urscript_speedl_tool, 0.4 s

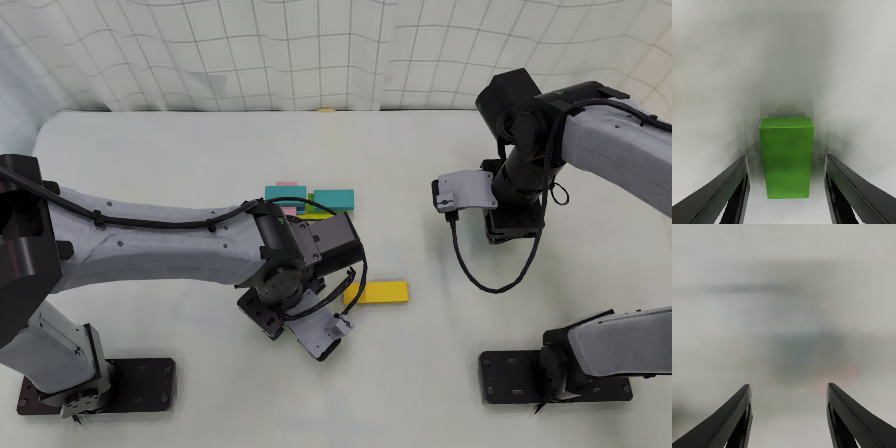R 236 635 304, 0 100 0, -2 0 100, 54. L -63 698 192, 0 100 1, -67 0 -74, 55. Camera 716, 1 90 43, 100 -1 0

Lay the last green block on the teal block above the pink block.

speedl(in_tool([0.000, 0.000, 0.000, 0.00, 0.00, 0.00]), a=5) # right
rq_move(112) # right
speedl(in_tool([-0.002, -0.001, 0.000, 0.00, 0.00, 0.02]), a=5) # left
rq_move(255) # left
